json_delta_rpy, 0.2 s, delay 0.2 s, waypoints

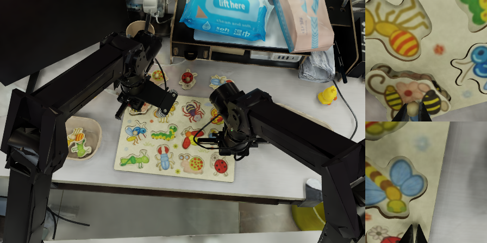R 284 -129 19, 0 0 -100, 3 -100 0, 0. L 412 111 33, 7 0 -100, -90 44 -6, 11. Camera -3 -2 850, 40 -1 -91, 3 -100 2

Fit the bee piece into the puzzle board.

{"right": {"position": {"x": -5.9, "y": -4.2, "z": -10.0}, "rotation": {"roll": -0.4, "pitch": 1.2, "yaw": 0.0}}, "left": {"position": {"x": -0.1, "y": 2.0, "z": -2.0}, "rotation": {"roll": 0.7, "pitch": -0.4, "yaw": -0.3}, "grip": 0.00}}
